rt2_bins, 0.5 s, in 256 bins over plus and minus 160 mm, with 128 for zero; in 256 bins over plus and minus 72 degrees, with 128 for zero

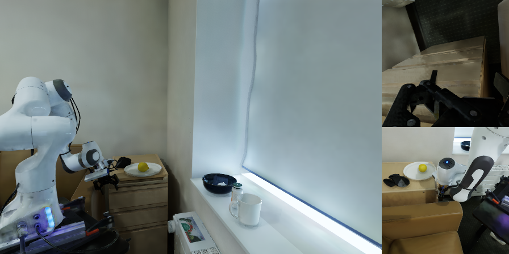R 442 302 130, 26 -18 -95, -59 74 -31, 85. Camera -207 -846 709, 78 61 -13, 62 -79 0

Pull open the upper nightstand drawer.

0 131 132 128 128 128 123 0
